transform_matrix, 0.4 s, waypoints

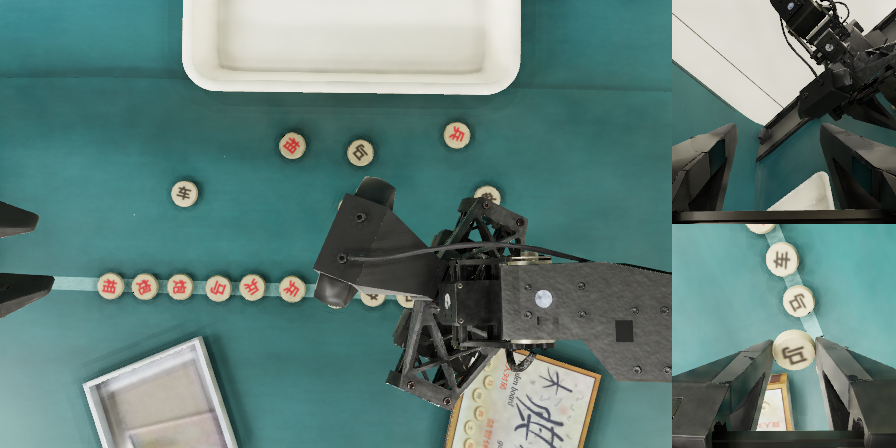R -27 -68 83, -2 22 -98, 92 -38 -10, 22. L -4 189 312, -1 -100 3, -70 -1 -71, 45. Camera -10 2 863, 5 1 -100, 2 -100 -1
right matrix: 0.394 0.919 -0.019 -0.027 0.899 -0.381 0.216 -0.068 0.191 -0.102 -0.976 0.083; gripper: 0.022
left matrix: -0.715 -0.699 -0.012 -0.004 0.028 -0.012 -1.000 0.189 0.699 -0.715 0.028 0.312; gripper: 0.045

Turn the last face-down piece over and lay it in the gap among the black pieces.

right matrix: 0.358 0.934 -0.002 -0.024 0.934 -0.358 0.016 -0.085 0.015 -0.008 -1.000 0.044; gripper: 0.011
left matrix: -0.713 -0.701 -0.005 0.001 0.014 -0.007 -1.000 0.187 0.701 -0.713 0.015 0.316
